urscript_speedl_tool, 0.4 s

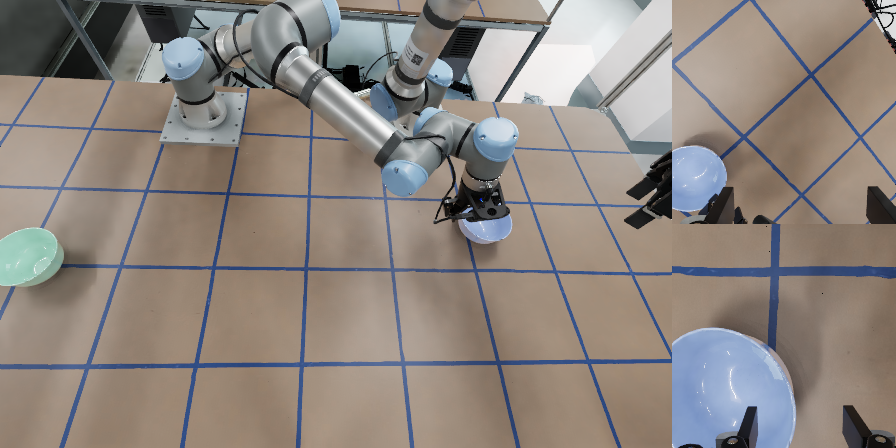R 407 707 430, 24 97 1, -97 24 -8, 60. L 507 395 264, -16 97 -19, -62 -24 -75, 87. Camera 820, 7 87 48, 100 -8 0

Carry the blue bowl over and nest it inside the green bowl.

speedl(in_tool([0.001, 0.001, -0.001, 0.01, 0.00, 0.00]), a=5) # right
rq_move(79) # right
speedl(in_tool([0.000, 0.000, 0.000, 0.00, 0.00, 0.00]), a=5) # left
rq_move(1) # left
